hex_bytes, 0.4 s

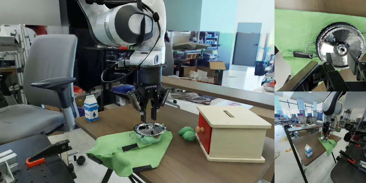R 36 227 534, -1 100 -2, 90 2 45, 34. Camera 309, 0 26 97, 100 0 0

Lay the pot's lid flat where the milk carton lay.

80380287F8008008009DC
